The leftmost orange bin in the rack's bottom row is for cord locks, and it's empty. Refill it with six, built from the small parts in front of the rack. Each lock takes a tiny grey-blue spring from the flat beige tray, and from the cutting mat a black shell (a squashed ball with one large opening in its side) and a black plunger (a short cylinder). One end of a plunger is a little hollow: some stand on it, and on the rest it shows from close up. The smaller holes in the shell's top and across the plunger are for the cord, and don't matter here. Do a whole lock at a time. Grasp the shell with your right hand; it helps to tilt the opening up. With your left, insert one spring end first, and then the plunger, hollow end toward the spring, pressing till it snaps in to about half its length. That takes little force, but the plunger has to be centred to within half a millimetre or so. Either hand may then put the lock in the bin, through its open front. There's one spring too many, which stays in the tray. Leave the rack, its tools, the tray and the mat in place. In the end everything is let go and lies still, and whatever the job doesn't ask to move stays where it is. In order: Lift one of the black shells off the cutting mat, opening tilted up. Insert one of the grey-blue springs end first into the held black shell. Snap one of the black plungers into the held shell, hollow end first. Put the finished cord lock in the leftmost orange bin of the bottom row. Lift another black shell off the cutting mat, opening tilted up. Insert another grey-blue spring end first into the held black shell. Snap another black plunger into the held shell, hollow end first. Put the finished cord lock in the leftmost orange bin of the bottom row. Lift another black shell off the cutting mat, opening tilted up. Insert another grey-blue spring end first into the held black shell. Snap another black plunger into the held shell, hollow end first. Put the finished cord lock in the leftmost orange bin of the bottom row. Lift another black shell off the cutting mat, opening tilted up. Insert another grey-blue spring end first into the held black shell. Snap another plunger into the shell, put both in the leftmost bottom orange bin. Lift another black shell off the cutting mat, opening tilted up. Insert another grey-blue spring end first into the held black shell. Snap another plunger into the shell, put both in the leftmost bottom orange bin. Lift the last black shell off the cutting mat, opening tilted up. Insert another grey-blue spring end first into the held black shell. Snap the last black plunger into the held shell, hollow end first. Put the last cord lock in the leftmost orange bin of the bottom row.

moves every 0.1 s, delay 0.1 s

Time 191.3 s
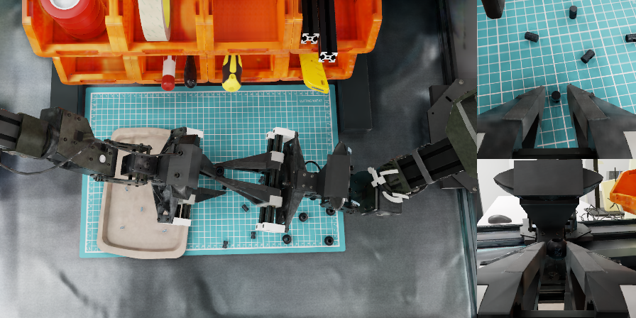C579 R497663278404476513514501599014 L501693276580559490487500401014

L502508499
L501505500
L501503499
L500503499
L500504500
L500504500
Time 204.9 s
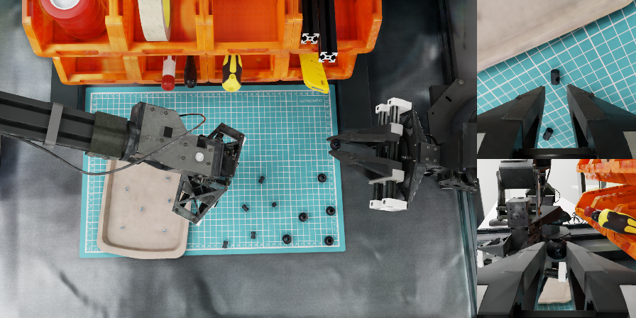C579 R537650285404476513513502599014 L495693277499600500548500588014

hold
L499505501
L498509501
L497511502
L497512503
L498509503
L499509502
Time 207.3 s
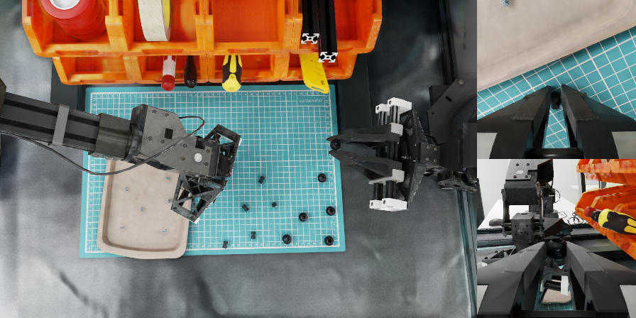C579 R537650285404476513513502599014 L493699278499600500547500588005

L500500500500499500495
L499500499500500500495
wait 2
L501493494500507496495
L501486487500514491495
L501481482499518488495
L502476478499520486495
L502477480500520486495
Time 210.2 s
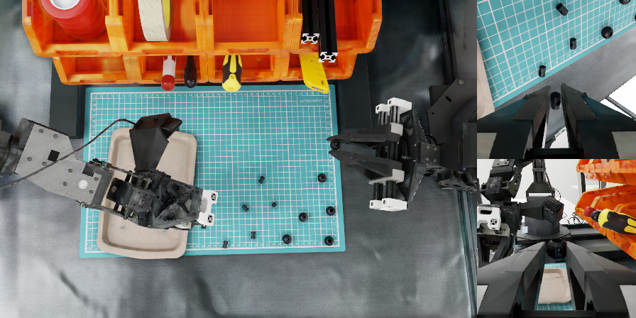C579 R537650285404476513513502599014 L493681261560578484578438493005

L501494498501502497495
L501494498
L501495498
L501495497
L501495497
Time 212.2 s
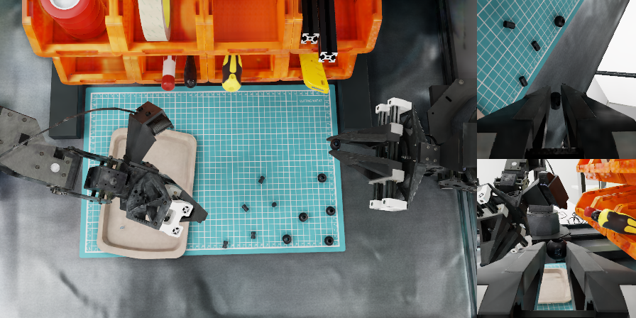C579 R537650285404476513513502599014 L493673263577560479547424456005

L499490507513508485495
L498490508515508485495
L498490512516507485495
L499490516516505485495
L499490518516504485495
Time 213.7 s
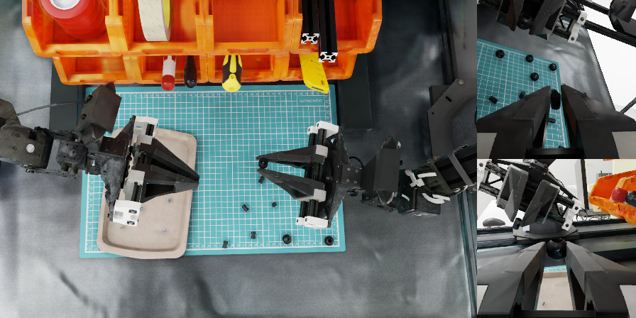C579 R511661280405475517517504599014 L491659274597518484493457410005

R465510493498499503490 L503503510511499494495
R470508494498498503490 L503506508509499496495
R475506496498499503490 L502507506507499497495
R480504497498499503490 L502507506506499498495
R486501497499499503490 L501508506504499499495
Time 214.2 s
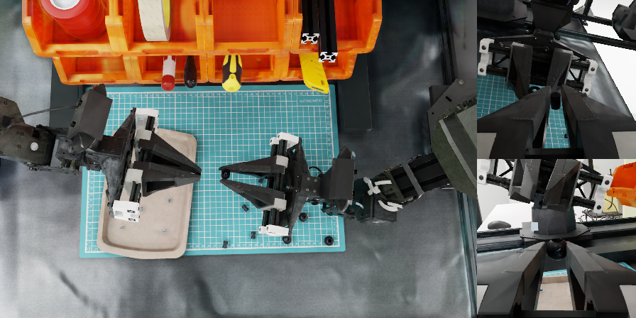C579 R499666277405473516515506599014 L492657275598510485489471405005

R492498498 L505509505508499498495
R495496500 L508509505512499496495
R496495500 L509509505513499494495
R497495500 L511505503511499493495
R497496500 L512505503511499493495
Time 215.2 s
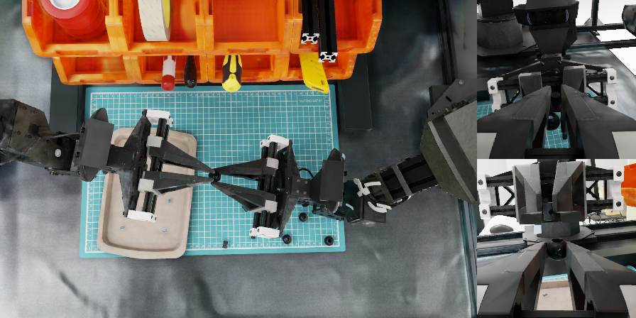C579 R496667277406471516514507599014 L497658275599499485485499401005

L503504506
L503504506
L502503504
L502501502
hold
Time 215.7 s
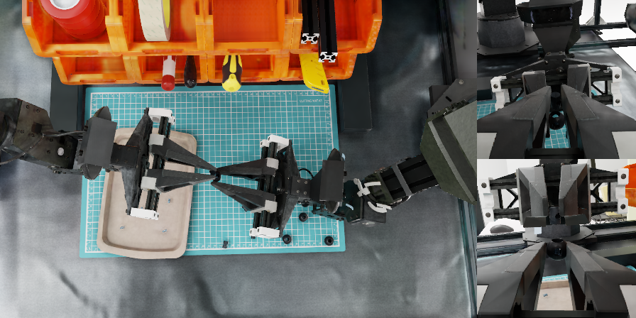C579 R496667277406471516514507599014 L497659276599499486486499401005

hold
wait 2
L502503500
L503505499
L503505499
L502504500
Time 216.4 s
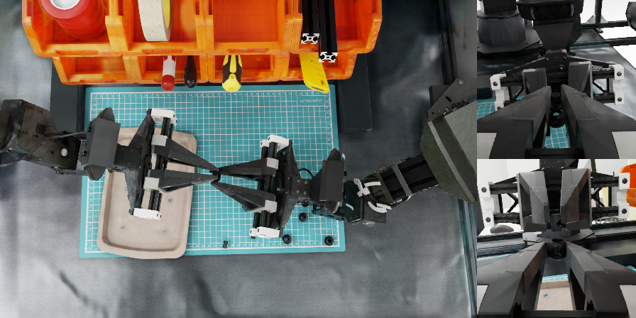C579 R496667277406471516514507599014 L498660276599499486486499401005

L500504500
L500504499
L500504500
L500503499
L500503499
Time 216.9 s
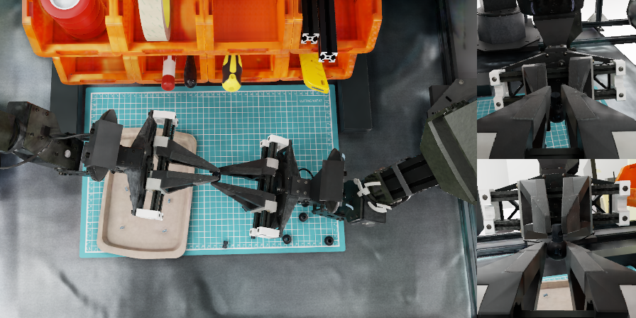C579 R496667277406471516514507599014 L498662276599499486486499401005

L499502499
L499502499
L498502499
L498503500
L498503499
L499504499
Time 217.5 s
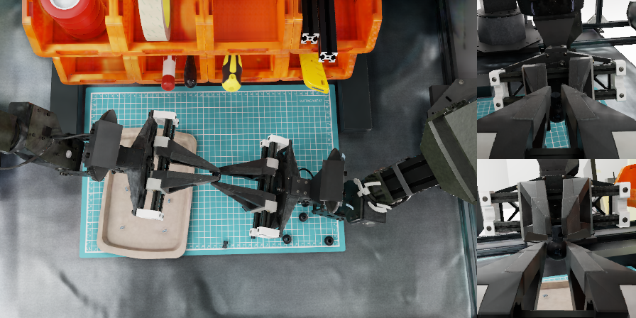C579 R496667277406471516514507599014 L498662276599498486486499401005

L498504499
L498503500
L498504500
L499503499
L499503500
L499503499
L499503500
L499503500
hold
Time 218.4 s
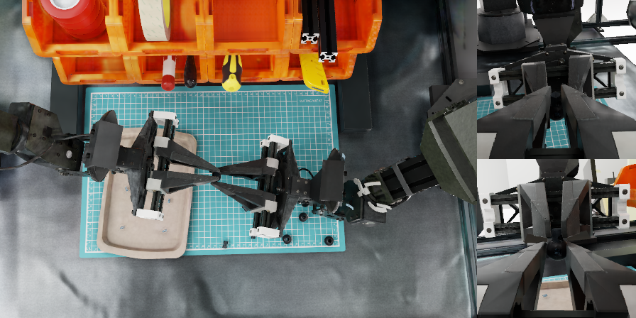C579 R496667277406471516514507599014 L498663276599499486486499401005

hold
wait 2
R500501500500508500490 L500501500
R500501501500517500490 L500502500
R500502500500522499490 L499502498
R500503500500523499490 L500504498
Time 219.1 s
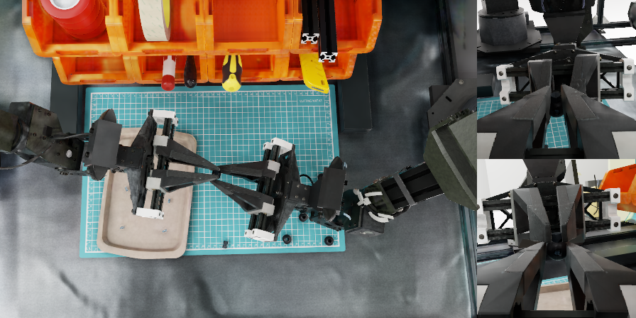C579 R496666277408471528526508596014 L498662277599498487487499401005

R500504500500524499490 L500504498
R499504500500524500490 L499504497
R500505499500524500490 L500505498
R500504499500523500490 L500503498
R500503499501523500490 L500502499
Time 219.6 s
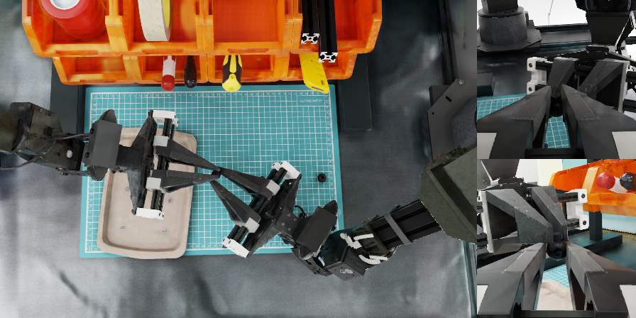C579 R496666278422472556556508582014 L498663277599498487487499401005

R500502499501523500490 L500502498
R500502500501515501490
R500501499501507501490 L500502498
L500501499
hold
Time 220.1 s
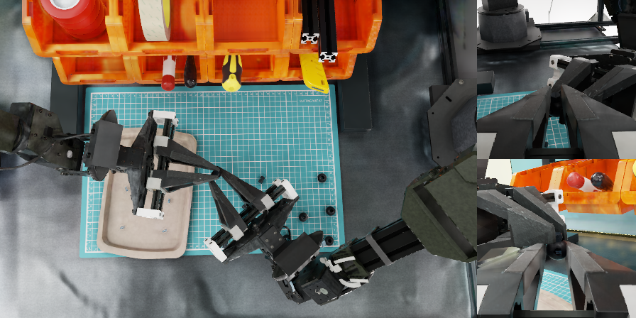C579 R496667278440472575576508564014 L498663277599499487487499401005

R499500498
hold
hold
hold
hold
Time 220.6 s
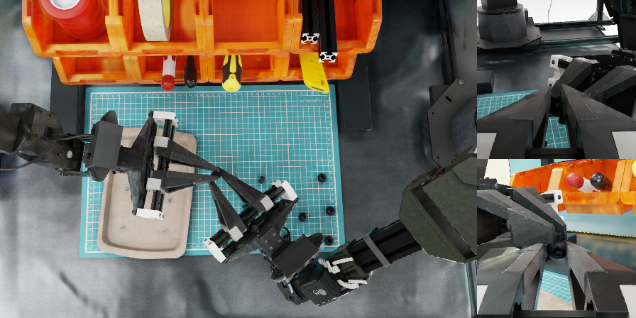C579 R496667278441471575577508564014 L498663277599499487487499401005

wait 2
R500499500500499500515
R500500500500499500515
R500500500500500500511
L500499504
R499499502 L500499504
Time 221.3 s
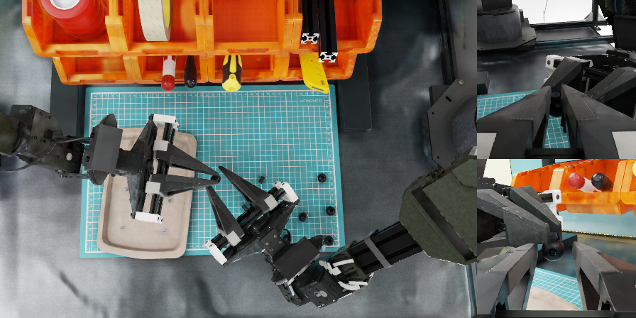C579 R497667277440471575577507564027 L498663275599499485485500401005

L500500504
L500500504
L500500504
L500499504
R504499493500492497500 L488493503495501505495
R510498486500485493500 L475486502491503509495
R515497481498481490500 L472481506489503513495
R519501480497481488500 L474481509489503515495
R518506484495481486500 L478484517491499517495
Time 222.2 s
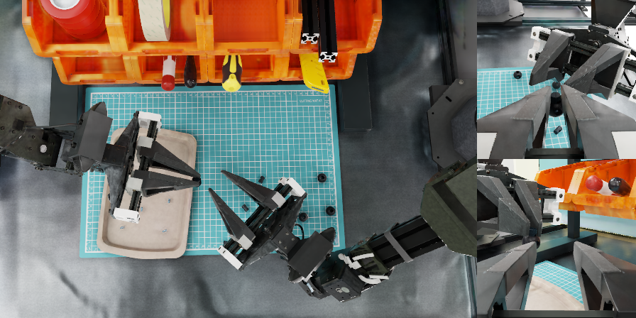C579 R498665275429473566568502574028 L491663274598510481482489402005

R517509491494481485500 L481486523493496518495
R516511498493482485500 L481487522495494518495
R516513500493483484500 L481488522498492518495
R516514501492485484500 L482487518499490517495
R517515503491485484500 L485484516499488515495
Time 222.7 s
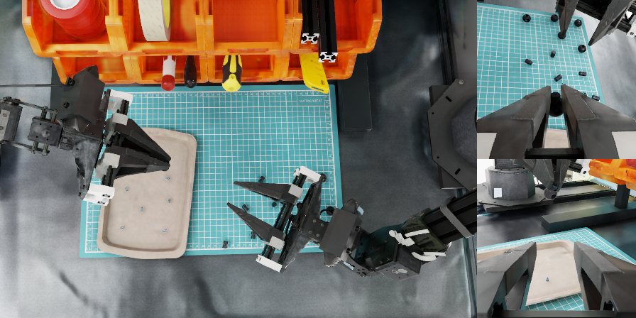C579 R503667270408495540540498592028 L480661281589542484495473404005

R517516505490486483500 L486482511498486514495
R518516506489487483500 L488484505497488512495
R513514505493493488500 L494484504499490506495
R514514504493493487500 L494483505502489506495
R517517504491491485500 L492483507503487508495
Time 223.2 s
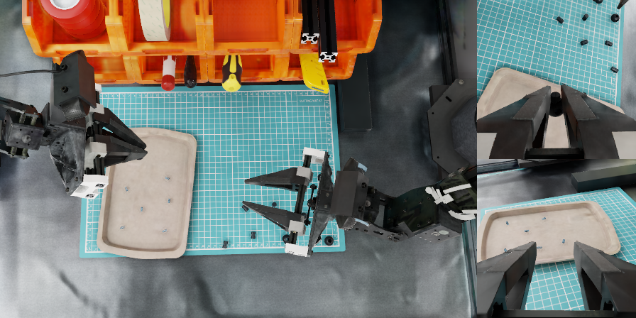C579 R508670271403517520521505598028 L472660285578563498520472406005

R520518506489490482500 L490482507504484508495
R521520507489491481500 L489482508504482507495
R523521506490491479500 L490483510505481505495
R524522505491491478500 L492484512506480503495
R526522506492492477500 L493484516506479501495
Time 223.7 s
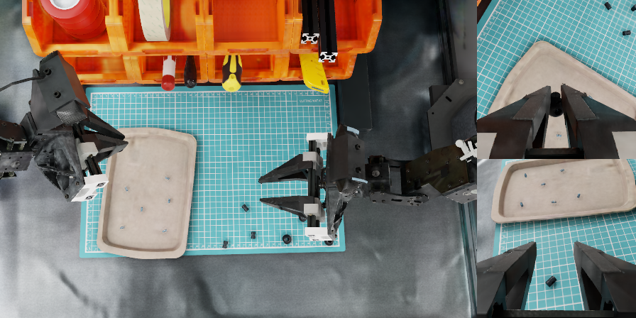C579 R515674273409541499507517598028 L465658288564574521547484413005

R526523506493493476500 L494487518506478499495
R527522505495493476500 L495488519507478498495
R527523505498494475500 L495489518508479497495
R527522505500494475500 L495488517510480496495
R524520503500494475500 L495488517510481495495
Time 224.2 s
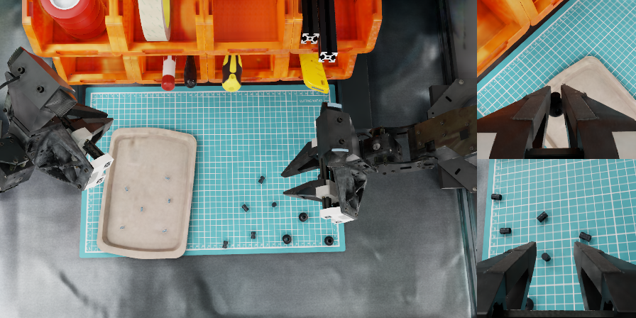C579 R525680276427567486502522598028 L460655296551571549574493433005

R521516502500495476500 L495488516511481494495
R520515501500495476500 L495488517512481494495
R520514501502494476500 L497488517514482494495
R519514501503494476500 L497490518514483494495
R518514500505494476500 L500491522514482494495
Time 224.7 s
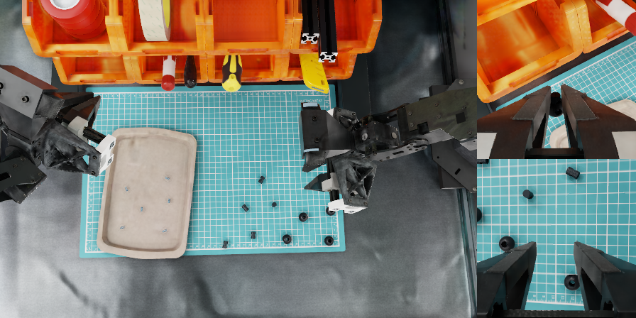C579 R533685279455588483498518598028 L455653303537556574590499456005

R519516500506494476500 L502491525513482495495
R518515500507495477500 L503491529513481496495
R517514498508495477500 L503492533512480496495
R516513497509495479500 L504498531509484496495
R515512494508494481500 L504502527506490496495
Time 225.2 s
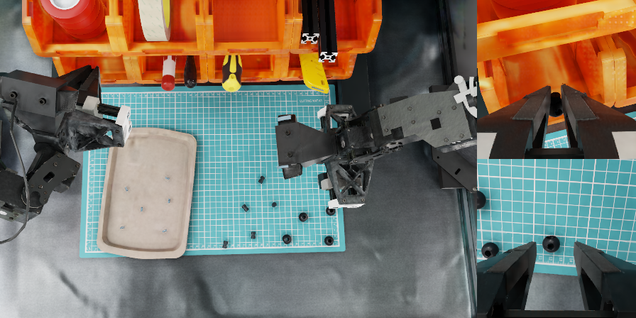C579 R539688282481598492494507600028 L455652312519540590598503479005

R513510494506495484500 L504503522504493497495
R510508493503497489500 L504501514503496498495
R507507491500499493500 L503502512501498498495
R506507491499500495500 L504502511
R505507490499501496500 L503503512
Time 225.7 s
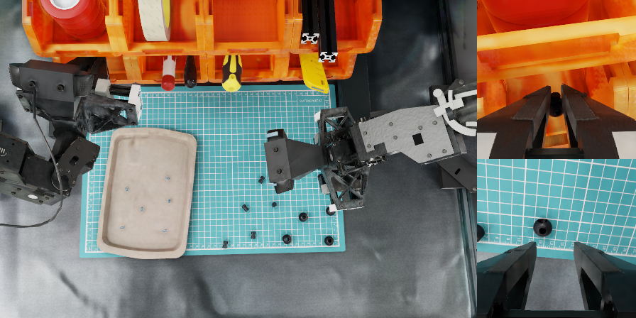C579 R542690283497600502487498599028 L456655320511534593599502488005

R505506490498501496500 L501503511
R505506490498501496500 L501503510
R505505492498500496500 L501503510
R503503495 L501503511
R501501498 L500501509
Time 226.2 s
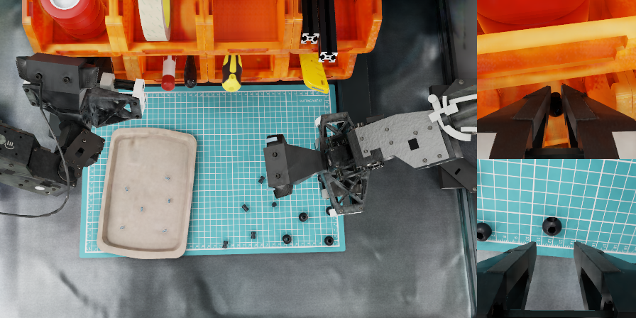C579 R543691281500600500488500599028 L456657323511535593599502488005

L499500507
L499499505
L500498504
L500498504
L500497505
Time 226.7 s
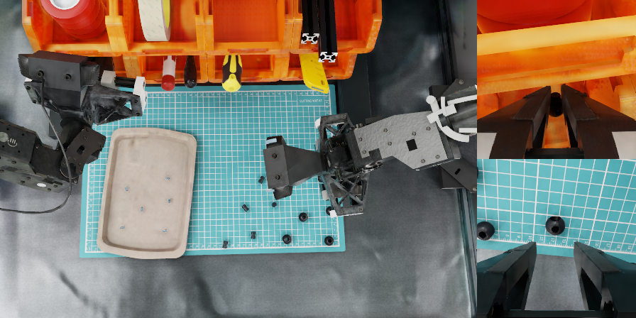C579 R544692281501600500488500599028 L456658324511535593599502488005

L500498504
L500498502
hold
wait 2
L500499500500500499514
L500499500500500499506
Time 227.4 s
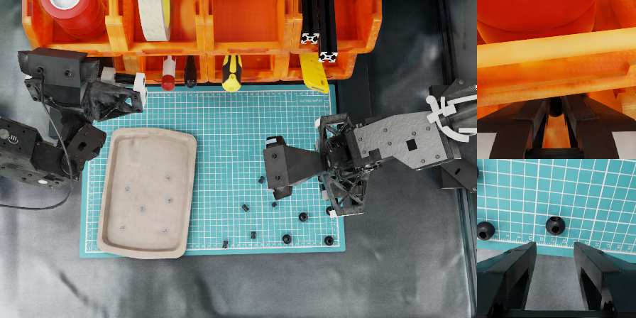C579 R544692281501600500488500599028 L456657325510534593599501489006

hold
hold
hold
hold
hold
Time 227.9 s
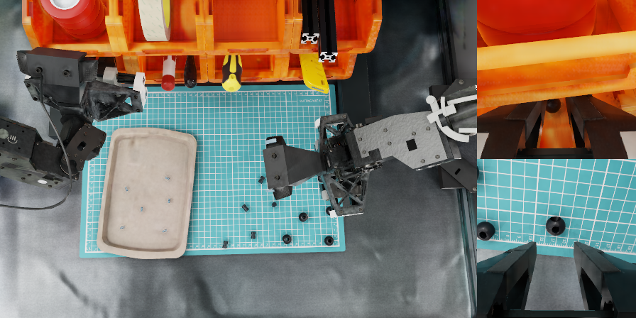C579 R544692281501600500488500599028 L456657325510534593599500489011

hold
hold
L499491487499506498500
L498483473497512495500
L499486460497517498500
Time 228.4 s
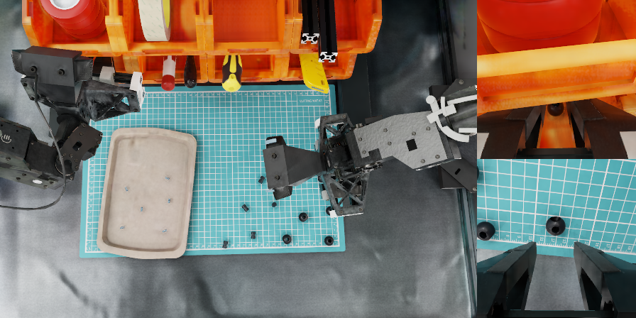C579 R544692281501600500488500599028 L456655323514534593599498486011

L499495455497519503500
L500501464498515505500
L502506469497513510500
L503510471496513515500
L506513476495511519500
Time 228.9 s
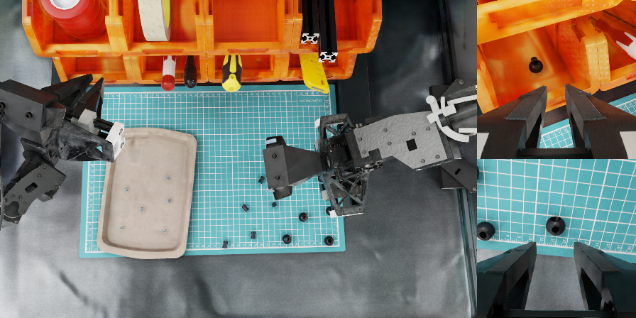C579 R544692281501600500488500599028 L456653308532540586593503464011

L509514481493508520500
L511516485493506521500
L511517488493506521500
L512518488492507521500
L512517487492507520500
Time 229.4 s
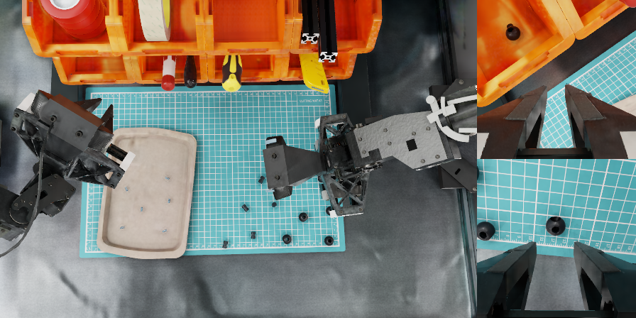C579 R544692281501600500488500599028 L458659301527557577582528450011

L512517487491508520500
L512517487491509519500
L512517486490510518500
L512517485490511517500
L513518484490512516500
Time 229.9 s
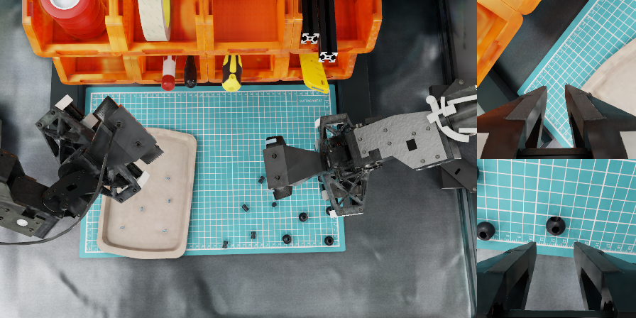C579 R544692281501600500488500599028 L461666296517573566562544435011

L513517484489513515500
L513517483488513515500
L514517484488514514500
L514516483488514512500
L514516483488515512500
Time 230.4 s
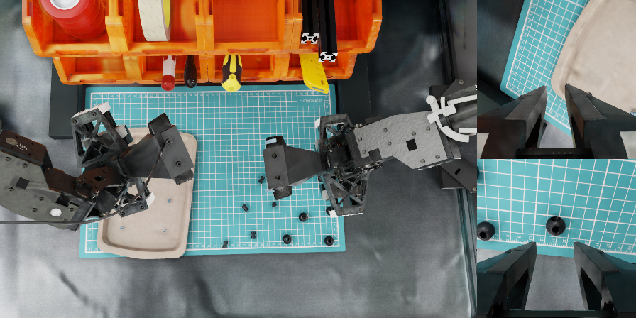C579 R544692281501600500488500599028 L465673291509586551534545418011

L514516483487515511500
L515516484487515510500
L515517485486515509500
L515517486486516508500
L516517487485516507500
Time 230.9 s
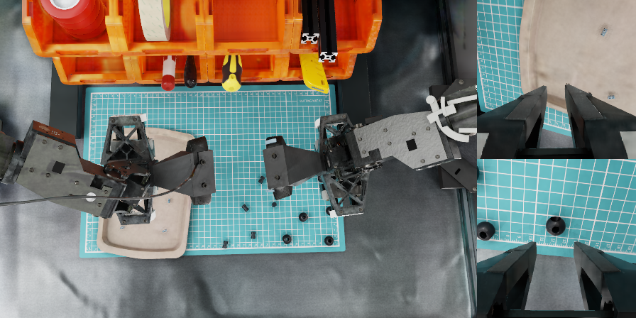C579 R544692281501600500488500599028 L469681285503594533503533406011

L516517488485516506500
L516516490486515504500
L515513491487513502500
L513510492489510501500
L511506493493505500500
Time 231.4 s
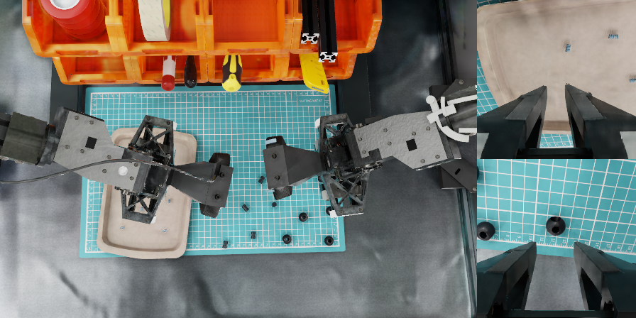C579 R544692281501600500488500599028 L472688282498599514477514404011

L510505494494504499504
L511505493493506498500
L512506494493506498500
L511506495493506499500
L511506495493506499500
